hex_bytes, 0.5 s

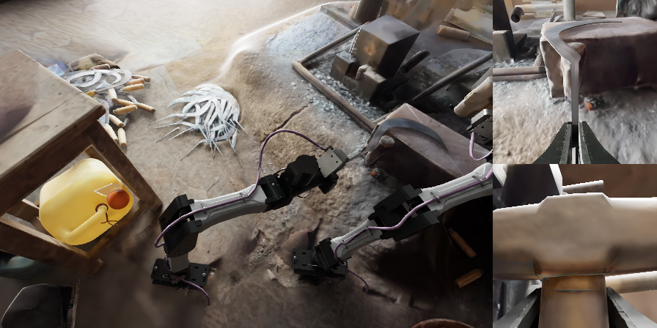R 652 444 455, 3 0 100, 14 -99 0, 40. L 275 591 373, 87 14 47, 47 1 -88, 4. Camera 939, -1 84 54, 100 1 0

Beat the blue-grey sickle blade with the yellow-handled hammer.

8968A28527F66E4A88FFF80D7F946B9F488F645FFF
